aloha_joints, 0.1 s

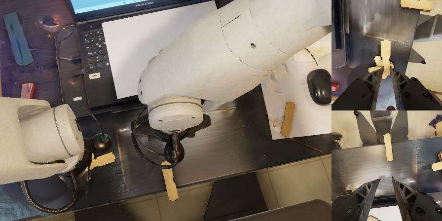R joints -150 89 126 -114 23 3 34, 279 -13 82, -1 0 -100, 15 99 0, 35. L joints 151 53 -112 -127 -76 37 -2, 265 181 63, 1 0 -100, -99 -12 -1, 20. Camera 102 39 817, 31 -7 -95, -23 -97 0
[2.635, 0.917, -1.958, -2.210, -1.331, 0.649, -0.035, 0.24, -2.619, 1.561, 2.205, -1.982, 0.399, 0.046, 0.585, 0.42]

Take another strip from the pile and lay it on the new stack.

[2.638, 0.959, -1.969, -2.215, -1.312, 0.639, -0.049, 0.16, -2.613, 1.539, 2.193, -1.963, 0.413, 0.041, 0.591, 0.44]
